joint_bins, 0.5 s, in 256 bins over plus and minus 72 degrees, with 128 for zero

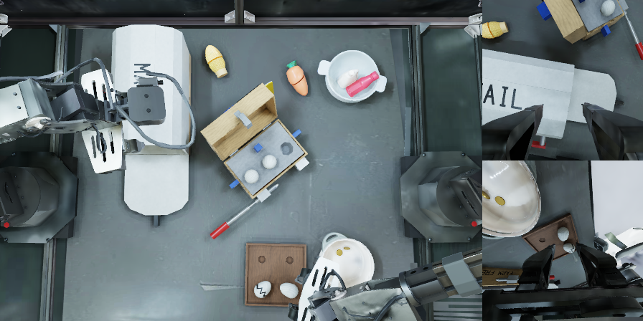R joints 29 7 25 3 45 -130, -202 -121 80, -15 16 -98, -91 36 20, 41. L joints 23 -19 22 -4 70 13, 113 177 239, 4 -29 -96, -98 -18 1, 41. Camera -8 0 851, 11 -1 -99, 0 -100 1

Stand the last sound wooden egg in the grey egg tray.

128 128 128 128 128 128 170 128 128 128 128 128 128 175
